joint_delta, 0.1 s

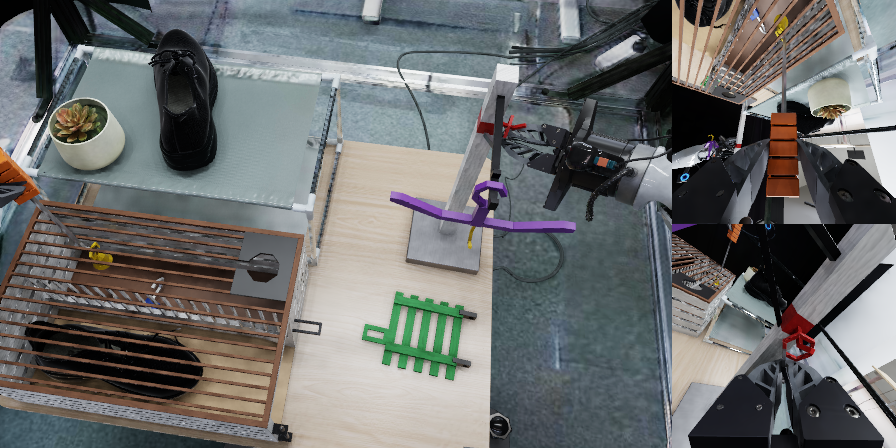R joints -19 -41 -3 -63 43 -38 32, 580 -136 292, 41 87 -28, 79 -19 59, 3. L joints 56 13 -31 -76 104 7 64, 384 483 351, 60 -59 -54, 69 72 -1, 29. Camera 86 33 928, 45 7 -89, 15 -99 0

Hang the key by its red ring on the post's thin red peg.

R500500498499499504501497 L499501501499498503499471
